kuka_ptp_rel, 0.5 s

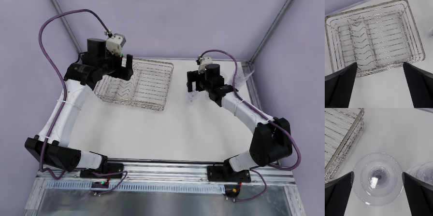R joints 21 86 63 -8 3 3, 416 -148 187, 82 27 -51, 30 -95 -2, 89. L joints -14 79 91 -45 7 5, 369 195 325, 78 -31 -54, -37 -93 0, 82. Camera -150 14 889, 50 1 -87, 3 -100 1

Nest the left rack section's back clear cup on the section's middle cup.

R: PTP_REL {A1 0.48, A2 -14.80, A3 0.06, A4 -11.68, A5 6.14, A6 1.91}
R: GRIP(89.8)
L: GRIP(82.1)
